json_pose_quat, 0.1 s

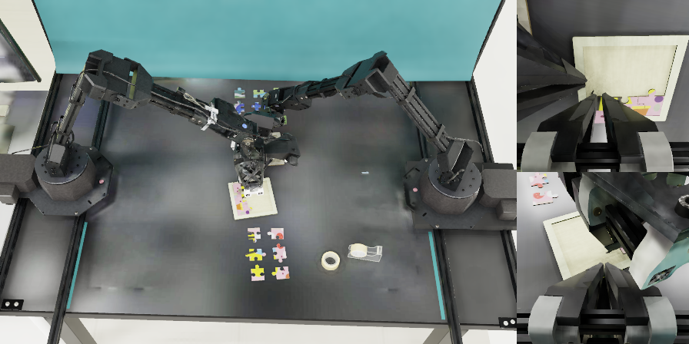R 41 10 15, -89 21 -41, 23 97 1, 0. L 15 21 28, 1 -1 -100, -98 -20 -1, 4. Camera -773 -23 1254, 56 1 -83, 3 -100 0
{"right": {"position": [0.041, 0.010, 0.015], "rotation": [0.541, -0.093, -0.833, -0.066], "gripper": 0.000}, "left": {"position": [0.015, 0.021, 0.028], "rotation": [0.001, 0.776, -0.631, 0.005], "gripper": 0.004}}

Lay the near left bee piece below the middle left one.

{"right": {"position": [0.043, 0.007, 0.006], "rotation": [0.533, -0.101, -0.838, -0.057]}, "left": {"position": [-0.047, 0.025, 0.046], "rotation": [-0.006, 0.759, -0.651, -0.002], "gripper": 0.000}}
